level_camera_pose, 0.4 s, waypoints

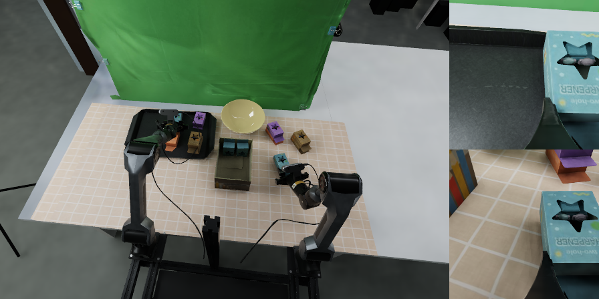R 293 948 504, -20 49 85, 97 -1 23, 45. L -228 951 764, -1 62 78, 100 1 0, 45. Camera 982, 2 84 54, 100 -2 0
R573737376480549585597499523045 L443738441499562578600501500045

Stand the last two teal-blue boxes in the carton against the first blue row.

R573732376479550584597500524042 L443731441500561579600500500042
